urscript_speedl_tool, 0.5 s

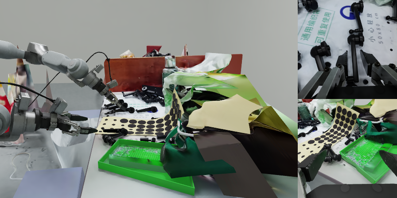R -189 375 825, 82 30 48, 50 2 -87, 100. L -126 485 1262, 69 73 4, 22 -15 -96, 24. Camera 505, 0 32 95, 100 0 0

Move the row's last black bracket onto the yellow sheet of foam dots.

speedl(in_tool([0.000, 0.000, 0.000, 0.00, 0.00, 0.00]), a=5) # right
rq_move(0) # right
speedl(in_tool([0.111, 0.025, -0.009, 0.07, 0.03, -0.08]), a=5) # left
rq_move(179) # left
